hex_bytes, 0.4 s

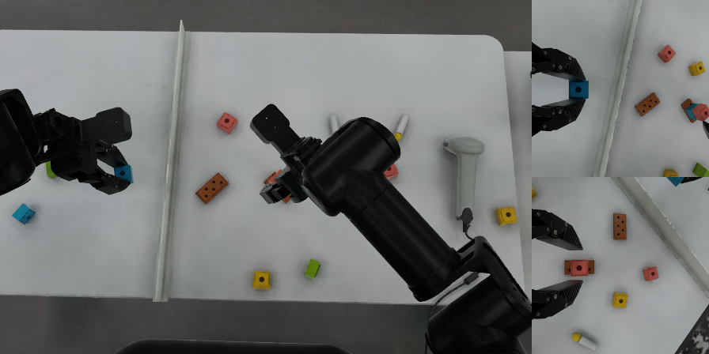R 29 1082 347, -24 94 25, 72 0 69, 52. L -278 1086 359, 33 94 5, 18 -1 -98, 31. Camera 1155, 0 95 31, 100 0 0

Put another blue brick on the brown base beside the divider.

6A09E96FF71896992178DA3788A73D8CC7DE5DACFA
